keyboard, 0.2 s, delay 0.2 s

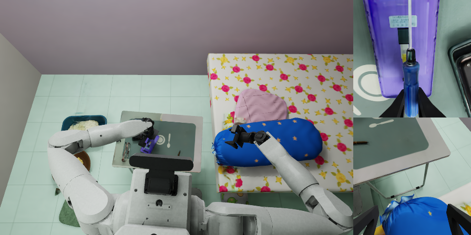R 329 1180 393, -65 70 30, 41 0 91, 80. L -157 1318 437, 0 100 0, -90 0 44, 15. Camera 1362, 1 92 40, 100 -1 0

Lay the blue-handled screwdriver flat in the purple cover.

R> x1 L> a1 f4 w1 x15
